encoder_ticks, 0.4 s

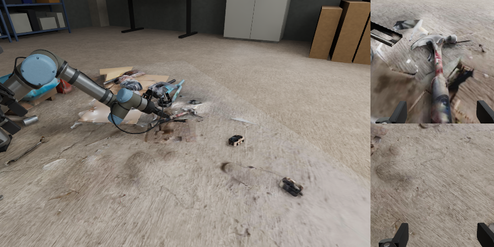R joints -72 -54 -112 -77 82 14, 378 -366 424, 48 0 -88, 3 -100 2, 88. L joints -91 -146 -78 4 104 -11, 897 225 55, 77 22 -60, 28 -96 0, 87. Camera 561 -932 688, 33 80 -50, 93 -38 0
1230,1433,775,1168,2986,2210,88,1009,387,1160,2097,3237,1921,87

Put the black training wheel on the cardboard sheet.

1230,1433,775,1168,2986,2210,88,1008,399,1169,2058,3258,1879,88
